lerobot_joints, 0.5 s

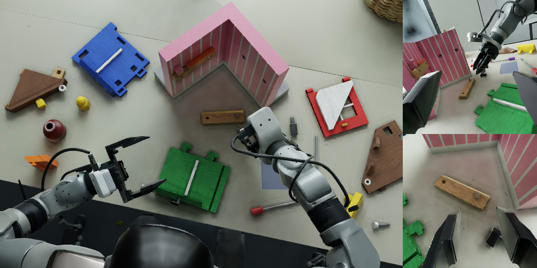R joints -43 -56 48 -5 63 31 5, 343 -77 48, 56 56 -61, 69 -72 -2, 39. L joints -6 69 -52 0 -29 -64 -8, 214 90 129, 50 -85 17, -78 -53 -33, 82. Camera 77 -32 936, 25 5 -97, 20 -98 0
{"right_j1.pos": -43.3, "right_j2.pos": -55.9, "right_j3.pos": 47.7, "right_j4.pos": -5.3, "right_j5.pos": 63.1, "right_j6.pos": 31.3, "right_j7.pos": 4.5, "right_grip.pos": 47, "left_j1.pos": -6.2, "left_j2.pos": 68.9, "left_j3.pos": -51.8, "left_j4.pos": 0.5, "left_j5.pos": -28.9, "left_j6.pos": -63.7, "left_j7.pos": -7.7, "left_grip.pos": 98}

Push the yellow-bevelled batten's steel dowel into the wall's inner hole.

{"right_j1.pos": -43.3, "right_j2.pos": -55.9, "right_j3.pos": 47.7, "right_j4.pos": -5.3, "right_j5.pos": 63.1, "right_j6.pos": 31.3, "right_j7.pos": 4.5, "right_grip.pos": 47, "left_j1.pos": -6.5, "left_j2.pos": 66.0, "left_j3.pos": -64.3, "left_j4.pos": 2.6, "left_j5.pos": -50.5, "left_j6.pos": -70.8, "left_j7.pos": -26.6, "left_grip.pos": 99}
